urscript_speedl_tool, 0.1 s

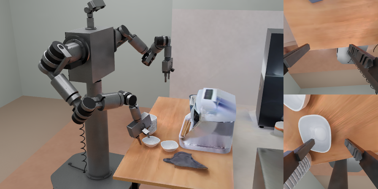R 15 863 1591, 24 95 22, -69 33 -65, 62. L 191 672 2182, 0 100 -1, -35 -1 -94, 78. Camera 922, 0 34 94, 100 0 0

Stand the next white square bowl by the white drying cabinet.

speedl(in_tool([-0.002, 0.004, -0.007, 0.00, 0.00, 0.00]), a=5) # right
rq_move(1) # right
speedl(in_tool([0.000, 0.000, 0.000, 0.00, 0.00, 0.00]), a=5) # left
rq_move(1) # left
